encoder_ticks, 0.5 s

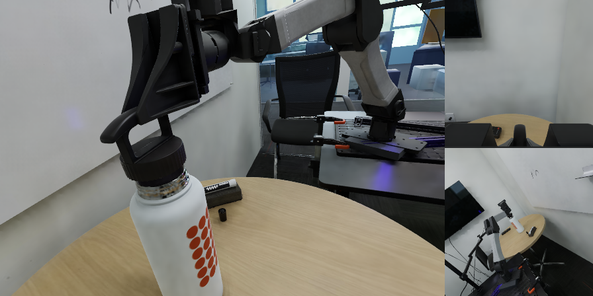R joints -10 130 115 13 -39 0, 655 -12 302, 88 48 -2, 48 -88 -2, 15. Camera 710 212 354, -50 -75 -42, -79 60 -12
1930,3529,3360,2198,1604,2048,15

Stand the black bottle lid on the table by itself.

1930,3524,3366,2203,1605,2045,0
